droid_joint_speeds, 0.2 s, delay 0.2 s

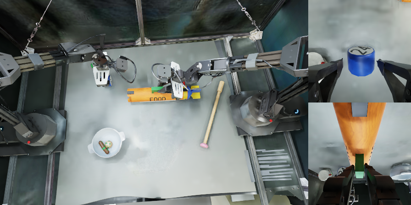R joints -27 1 40 -113 -18 97, 128 -58 90, 2 68 -73, -100 4 1, 16. L joints 37 12 23 1 54 36, 222 187 48, 0 0 -100, -100 1 0, 60. Camera -181 -17 835, 32 -1 -95, -9 -100 -1

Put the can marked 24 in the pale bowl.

[0.00, 0.00, 0.00, 0.00, 0.00, 0.00, 1.00, 0.00, 0.05, 0.03, 0.00, -0.08, 0.00, 0.00]
